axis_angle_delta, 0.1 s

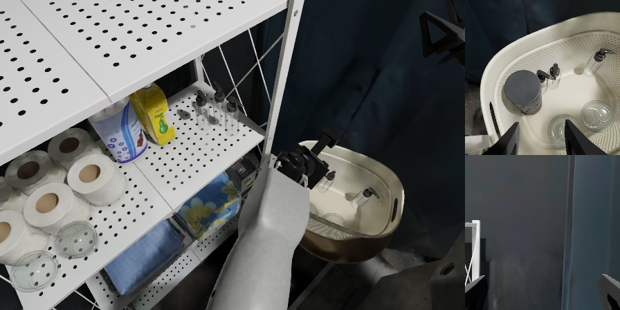R 457 -236 340, 92 2 38, 0 -100 4, 89. L 458 0 6, 0 -73 -68, -100 1 -2, 36. Camera 340 400 610, 40 -35 -85, -66 -76 1

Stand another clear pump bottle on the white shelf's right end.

right position: 0.0 0.0 0.0
left position: -3.8 -5.3 -4.6; rotation: 0.00 0.09 -1.00 12.6; gripper: 3.8
